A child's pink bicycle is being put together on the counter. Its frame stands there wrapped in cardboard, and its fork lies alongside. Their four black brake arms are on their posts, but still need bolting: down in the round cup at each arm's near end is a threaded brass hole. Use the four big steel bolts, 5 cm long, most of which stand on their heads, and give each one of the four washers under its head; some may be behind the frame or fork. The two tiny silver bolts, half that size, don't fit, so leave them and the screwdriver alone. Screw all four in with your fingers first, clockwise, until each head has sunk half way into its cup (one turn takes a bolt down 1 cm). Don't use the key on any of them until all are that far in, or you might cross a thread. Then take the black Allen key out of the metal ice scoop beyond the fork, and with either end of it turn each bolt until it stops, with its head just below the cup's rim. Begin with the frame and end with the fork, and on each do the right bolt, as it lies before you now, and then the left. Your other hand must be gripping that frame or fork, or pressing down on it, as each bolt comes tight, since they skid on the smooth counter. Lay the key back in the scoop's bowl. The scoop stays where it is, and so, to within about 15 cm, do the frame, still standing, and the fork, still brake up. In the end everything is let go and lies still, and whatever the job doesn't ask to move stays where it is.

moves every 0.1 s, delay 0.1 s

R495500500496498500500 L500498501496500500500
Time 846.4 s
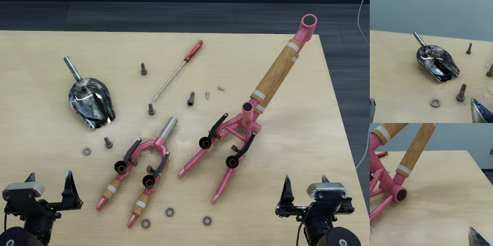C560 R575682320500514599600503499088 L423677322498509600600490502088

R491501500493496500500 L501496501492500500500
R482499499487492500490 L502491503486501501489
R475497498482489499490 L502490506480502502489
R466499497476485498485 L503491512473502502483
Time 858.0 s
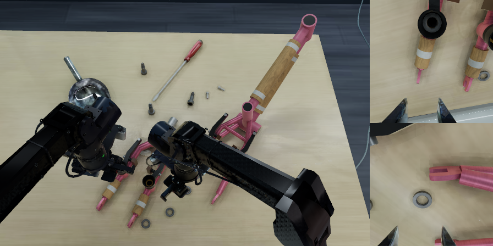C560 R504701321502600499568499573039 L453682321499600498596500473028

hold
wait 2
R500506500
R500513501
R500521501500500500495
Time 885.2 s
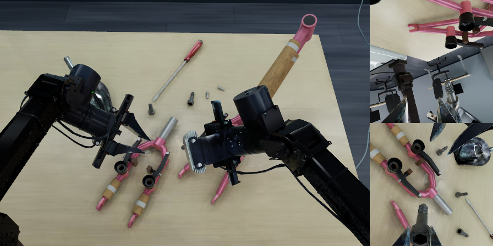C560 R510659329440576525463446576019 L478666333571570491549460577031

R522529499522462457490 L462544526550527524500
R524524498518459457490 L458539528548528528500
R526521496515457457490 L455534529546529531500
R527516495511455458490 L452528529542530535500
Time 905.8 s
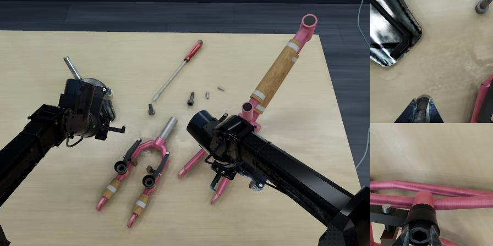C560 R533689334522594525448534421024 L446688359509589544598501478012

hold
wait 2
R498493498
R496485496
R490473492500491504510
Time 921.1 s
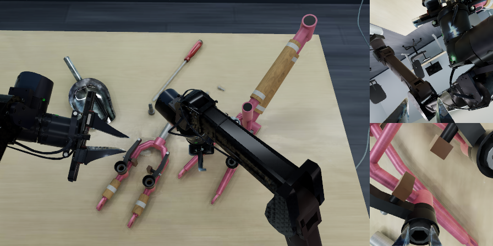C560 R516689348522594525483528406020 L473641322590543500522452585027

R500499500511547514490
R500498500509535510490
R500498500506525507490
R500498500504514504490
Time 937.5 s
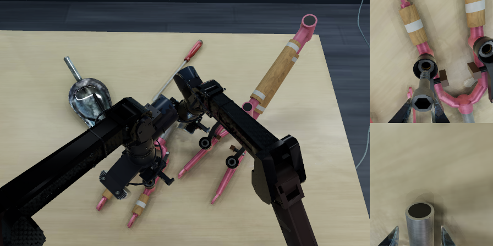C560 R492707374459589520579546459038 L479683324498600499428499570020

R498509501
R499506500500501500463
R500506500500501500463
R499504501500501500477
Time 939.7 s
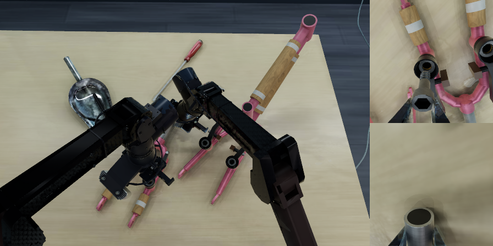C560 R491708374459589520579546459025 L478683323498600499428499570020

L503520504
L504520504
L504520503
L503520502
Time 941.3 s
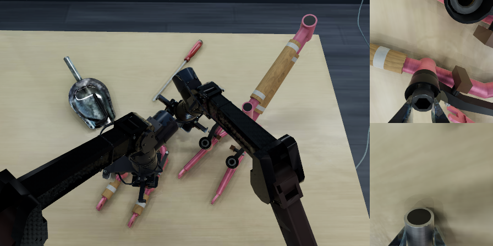C560 R491708374458589520579546459025 L479697324500600498528502596020

L498501498499564501490
L498501498499564501490
L498502498499564501490
L497502498500564501490
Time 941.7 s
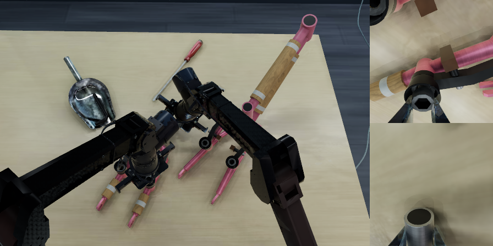C560 R491708374458589520579546459025 L479697323499600497587502549020

L497501499500564501490
L497502500499564501490
L497502500499564501490
L497501500500564501490
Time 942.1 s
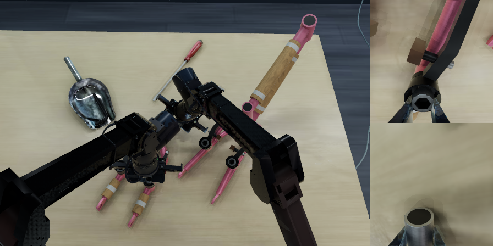C560 R491708374458589520579546459025 L479697323498600497597502474020

L497502501500564501490
L497502501500564501490
L498501502500564501490
R501501499 L498501502500564501490
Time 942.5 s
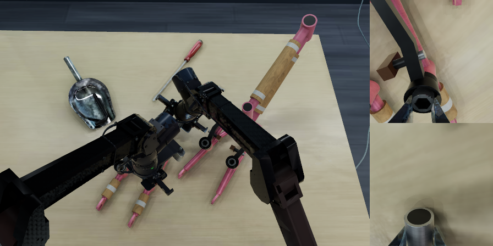C560 R491708374459589521579546459025 L478697323497600499550501414020

R501501499 L498501502500558501490
L499501502500552500490
L499501501500538500490
L499501501500528501490
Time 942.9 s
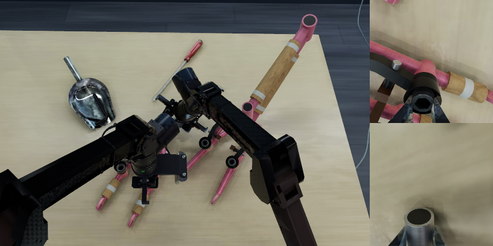C560 R491708374459589521579546459025 L478698324497600500489500401020

L499500501500515501490
L499500501500507501490
hold
hold
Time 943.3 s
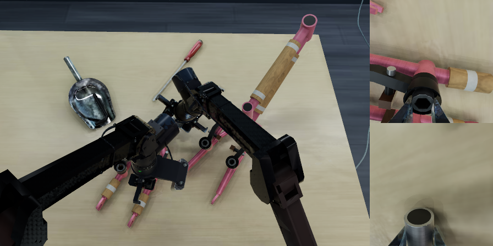C560 R491708374459589521579546459025 L478698324497600500477500403020

hold
hold
hold
hold
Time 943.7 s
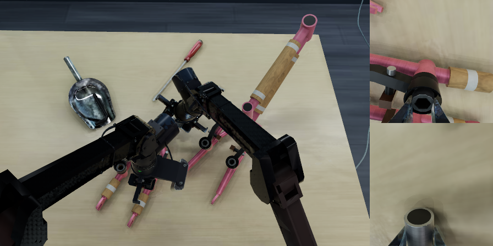C560 R491708374459589521579546459025 L478698324496600501477500403020

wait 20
R501500499499500500514 L500500500500505500490
R501500499499500500511 L500500500500511500490
R501501499499500500509 L500501501500523499490
R501495500 L501501501500532499490
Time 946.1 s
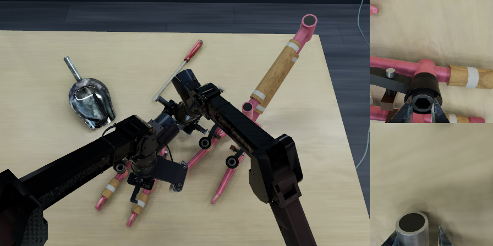C560 R491710374459589519579545458035 L477698324496600501464499407020

R500494501 L503500501500543499490
R500495501 L503500501500550499490
R503489499 L503500501500548499490
R506483498 L503500500500544499490
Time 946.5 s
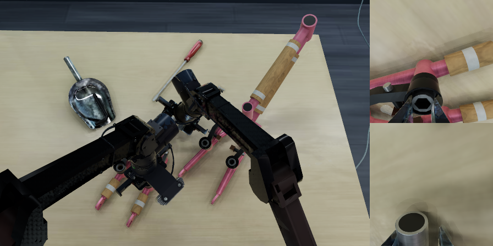C560 R492710373459589519579545458035 L478698324496600501420498440020

R502477499 L503500500500532498490
R496474503 L503500501500523499490
R491474506 L504500500500513498490
R489478505 L506499499500507497490
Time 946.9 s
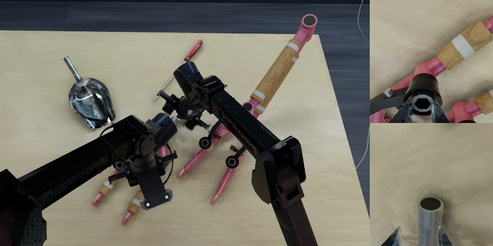C560 R492700375459589520578546458035 L477698325496600501406496466020

R491482499501497500500 L506499498499504497514
R494480495501496499500 L506499499499503497505
R502471487504490499500 L506499499500502497500
R509466477507484499500 L506501500500501497500
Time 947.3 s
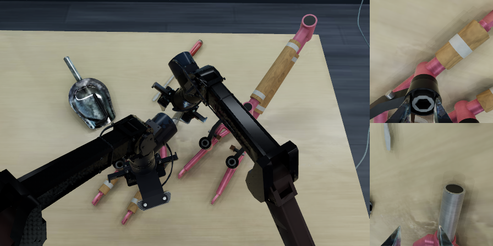C560 R490693373459589519581545462035 L477698325496600501405496469023

R521460468510479499500 L506501500
R528453465513477501500 L505500500
R536457465514477503500 L504492501
R541464466515477503500 L503484502501499499500
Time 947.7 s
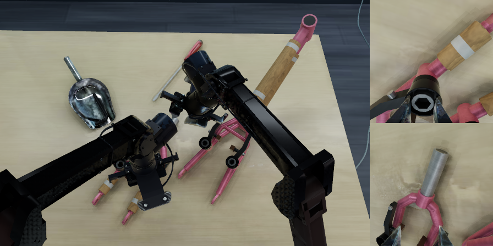C560 R502678358456588516588546488035 L478698325498600500405498469023

R545469468517479504500 L506475510503489498511
R545472469518481504500 L505470515504479498511
R545473470522483505500 L508481528506463496507
R547474470524484505500 L510494540508450494500
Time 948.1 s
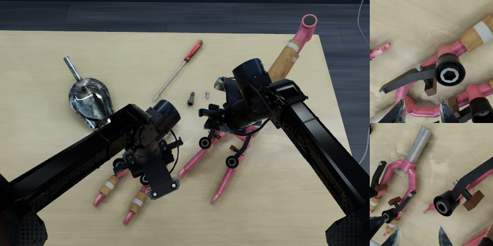C560 R523669344449583522586549515035 L483688332505599509414509450034

R548474470529487503500 L513502547508443490500
R547475471532489501500 L515501549509442486500
R547474472537492497500 L516501550509442483500
R547474473540493494500 L516501550508442481500
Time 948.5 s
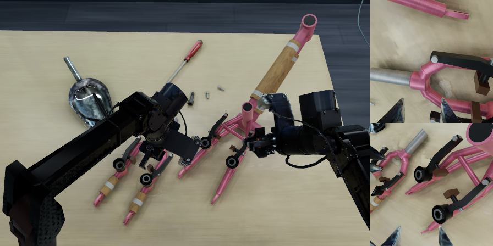C560 R544661331445570545583540540035 L490689350509596525468527409034

R542476475539496490500 L517501551508443478500
R535479479536498488500 L516501551508444476500
R523484486527499489500 L517500552508445473500
R514487492520499491500 L516500552509446471500
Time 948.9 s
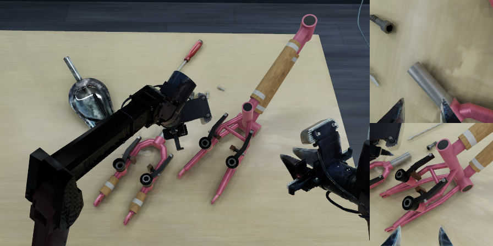C560 R560655321454553571587510549035 L499691369514589543540535415034

R505492498512498495500 L516500552509447468500
R500494502506498498500 L516499551509449465500
R498495503503498499500 L513504545508456467500
R498495503503498500500 L510508539507463470500
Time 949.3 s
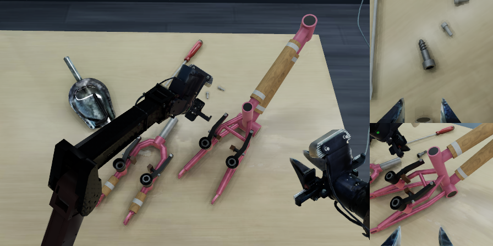C560 R562654320456549575587502550035 L506694386516577562590514459034

R499495503503498500500 L504512524505477482500
R498495503503498500500 L498514512503488492500
R498496502 L495507505502494498500
R499497502 L495502503501496500500
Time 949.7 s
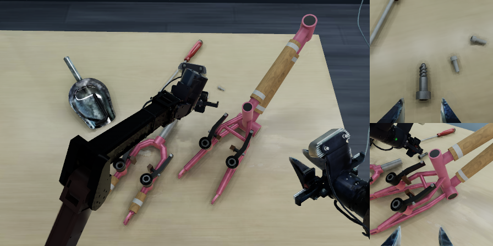C560 R561653321455548576586501551035 L508699391517572567597500476034

R499498501 L494499503501497501500
L494498503501497502500
L494498503501497502500
L494499503501497502500
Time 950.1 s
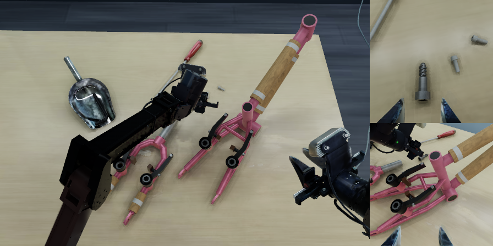C560 R561653321454547576586501551035 L508699392516572568597501477034

L495500501
L497500501
hold
hold
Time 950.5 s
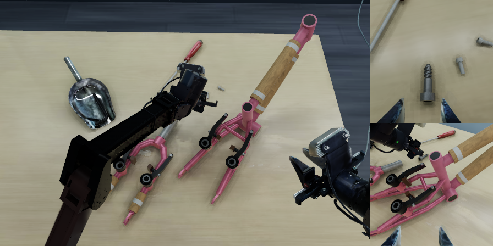C560 R561653321454547576586501551035 L507699392514572568598502478034

hold
hold
L501508502
L503516505500501500500
L504522506
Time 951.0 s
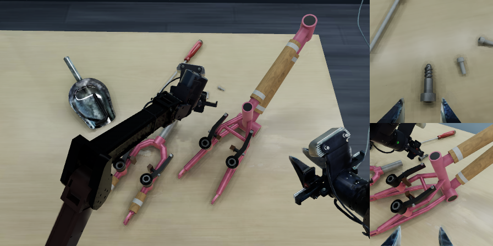C560 R561653321454547576586501551035 L507702393513572568598502479034

L505522507501502499500
L505516505501502498500
L504514503
L503512502
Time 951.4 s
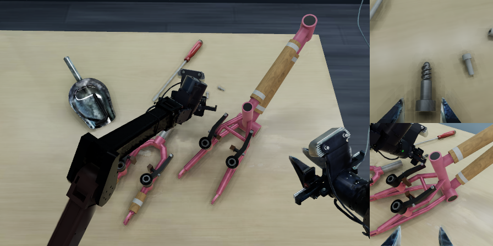C560 R561653321454547576586501551035 L508709394514572568598501478034

L503512502
L503508501
L502504500
L502500500501502500465
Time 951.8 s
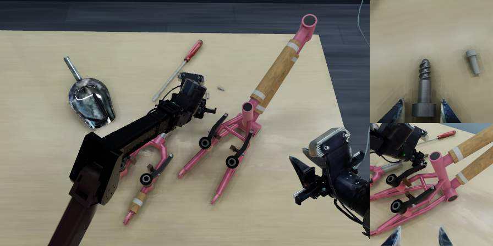C560 R561653321454547576586501551035 L508712395514572568598501479034

L502499500501502500465
L502500499500502500479
L502500499500501500481
L502500499500501500481
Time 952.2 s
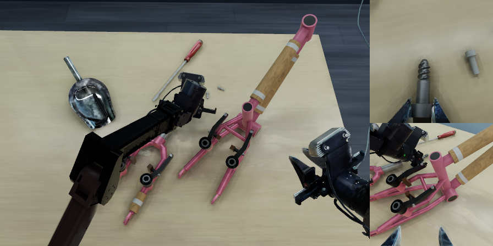C560 R561653321454547576586501551035 L508712395514572568597502478020

L502500499500501500481
R494502505495499502500
R488503509489498505500
R476509517478499507500 L501492499
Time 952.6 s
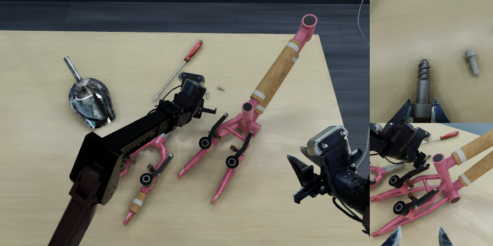C560 R558652323451549572584505554035 L508712395514572568597502477020

R466515523469500509500 L501485499
R455520529465503506505 L498470499499499498490
R449524531463507503505 L494455500498497496490
R447527532465512499505 L479450496493488485490
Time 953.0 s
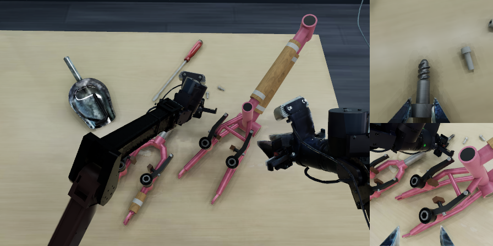C560 R540658334445570546582533548039 L508706394516574566597500477020

R449528532468515496500 L463455490487479477490
R452532531474519493500 L450469479479470470490
R454534532477522490500 L443478472474465466490
R458537533481525489505 L447482463472462465490
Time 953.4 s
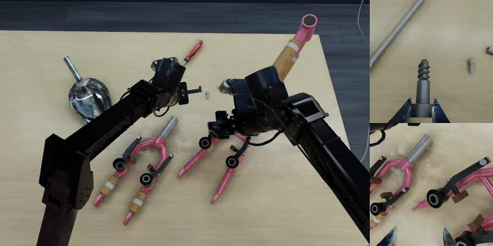C560 R518668347458586528590538519041 L491692387522581555593466513020

R461540534485528489505 L452482459472461465490
R466545535489531490500 L457483453471460466490
R470546536492533490500 L459484451470460467490
R479544534495533492500 L463486447469459469490
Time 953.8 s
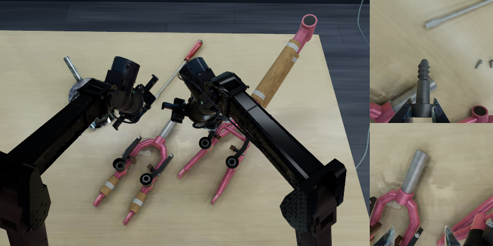C560 R500685362477594526594528483046 L473686370533586540553448567020

R486542530498532494500 L467487445468459471490
R495530521500525496500 L472489443467459472490
R499520514501519496500 L475491443466460472490
R503508507500511497500 L482496448468464475490
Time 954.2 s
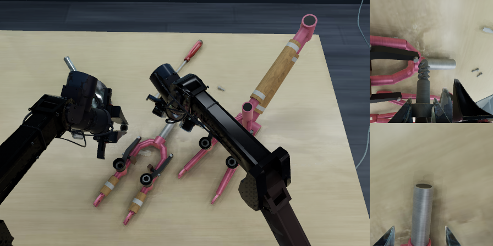C560 R493698371489595530586524454046 L461681349546584528494472596020

R506503501500505497500 L487499454471469479490
R508501498500502497500 L495506471481480486490
R507500499500502497500 L499512486489489492490
R506495501501502498500 L501509497496496496490
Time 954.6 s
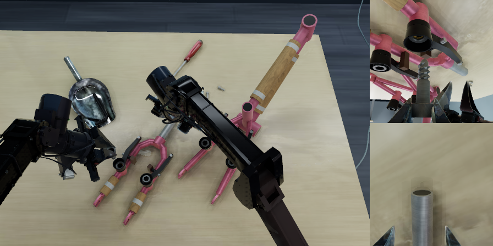C560 R493700371491595529584523451046 L458683336555581521464499593020

R506495501501501497500 L501502500
R506500499
R504500500
R502502500
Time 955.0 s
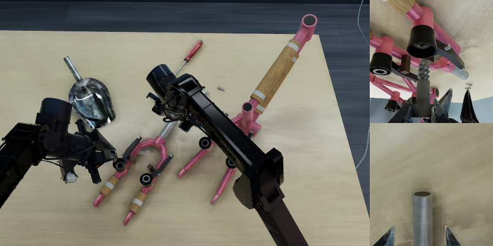C560 R494698372493595531584522451046 L458684336555581522463500593020

hold
hold
hold
hold
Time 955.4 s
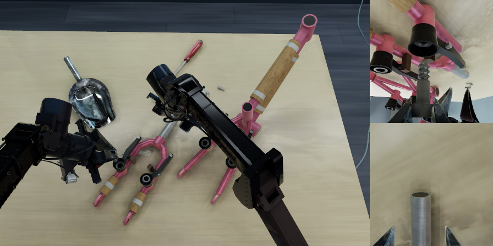C560 R495699372493595531584522451046 L458684336556580522463501593020

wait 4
R498508502
R496516505
R494523508500500501494
R494527509500500501494
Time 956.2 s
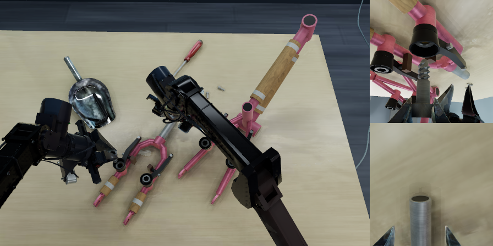C560 R494703373494595530584521451044 L458684336556580521463501593020

R495523508501500501493
R495519507
R496509505
R498503503
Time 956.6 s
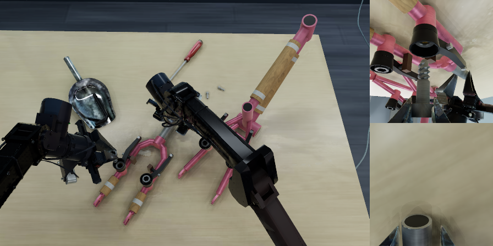C560 R493711375494595531584521451037 L458684336556580521463501593020

R498500501500499501463
R498499501500499501463
R499500500500500500477
R499500500500500501477
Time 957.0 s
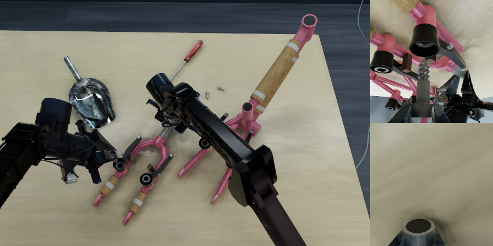C560 R493711375494595531584522451025 L458684336556580521463501593020

R499500500500500501477
hold
hold
hold
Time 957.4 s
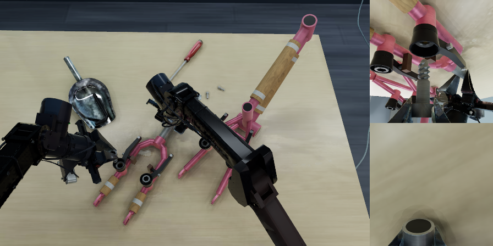C560 R493711375494595531584522451025 L458684336556580521463501593020

hold
L501506501500500499490
L502513501500500497490
L502518502
L502518502501500498490
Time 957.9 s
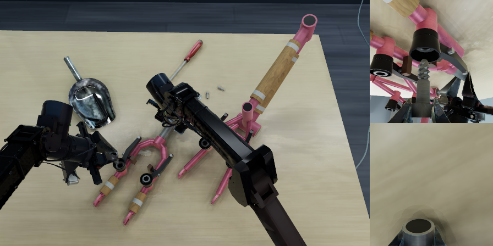C560 R493711375493595531584522451025 L459688336558579521463503593020

L501516503
L501516502
L501514501
L500512501
